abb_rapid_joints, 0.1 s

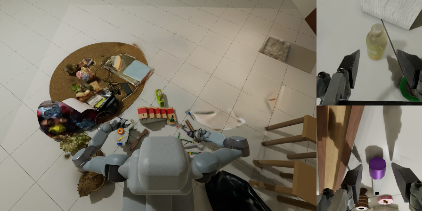R joints -20 29 -79 76 -126 -1 9, 330 -345 15, 27 33 -90, -77 64 1, 43. L joints 53 -34 15 -67 -33 -6 34, 432 324 86, 46 -54 -71, -77 -64 0, 51. Camera 27 25 1453, 41 -1 -91, 0 -100 2
T_ROB_R: MoveAbsJ [-19.6,29.0,-79.4,75.5,-125.5,-0.8,8.5], vmax, fine, tool0;
T_ROB_R: g_MoveTo 42.6;
T_ROB_L: MoveAbsJ [53.4,-33.8,14.7,-66.7,-32.7,-5.7,33.9], vmax, fine, tool0;
T_ROB_L: g_MoveTo 51.4;

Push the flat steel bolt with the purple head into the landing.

T_ROB_R: MoveAbsJ [-19.7,29.1,-79.3,75.6,-125.1,-0.6,8.2], vmax, fine, tool0;
T_ROB_R: g_MoveTo 0.0;
T_ROB_L: g_MoveTo 52.3;
